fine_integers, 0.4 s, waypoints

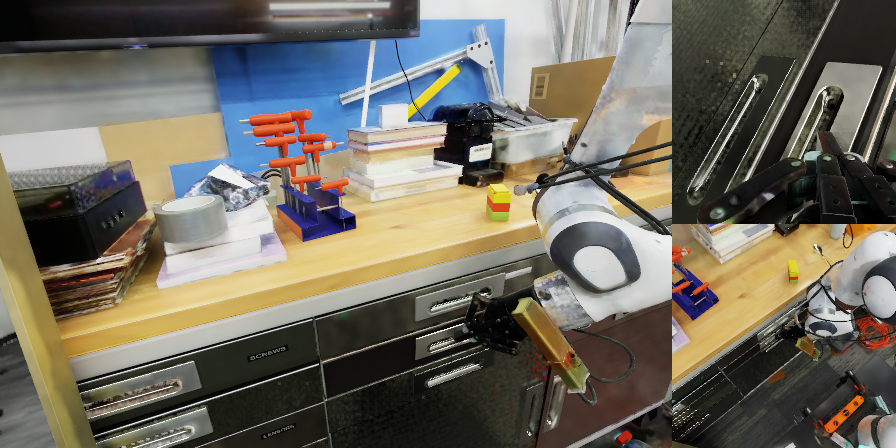R 529 41 155, 54 56 -62, 44 44 78, 0. Camera 89 381 598, 91 -23 -35, -27 -96 -8
52940,4143,15473,9821,23839,11550,50

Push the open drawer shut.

49986,2908,18473,9791,23666,11597,4335
